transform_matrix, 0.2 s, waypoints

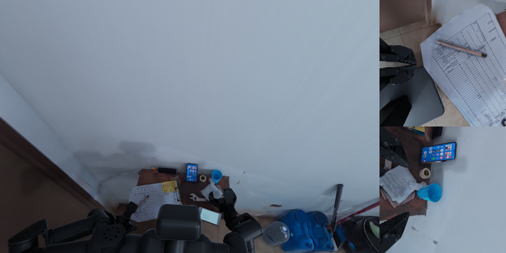R 370 -221 147, 79 12 -60, 15 -99 -1, 95. L 153 286 20, 22 -9 -97, -38 -93 0, 0. Camera -52 -37 1257, 64 3 -77, 8 -100 3
right matrix: 0.590 0.147 0.794 0.370 0.082 -0.989 0.122 -0.221 0.803 -0.007 -0.596 0.147; gripper: 0.095
left matrix: 0.899 -0.377 0.223 0.153 -0.366 -0.926 -0.090 0.286 0.240 0.000 -0.971 0.020; gripper: 0.000

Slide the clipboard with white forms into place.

left matrix: 0.896 -0.378 0.232 0.175 -0.368 -0.926 -0.089 0.292 0.248 -0.006 -0.969 0.021
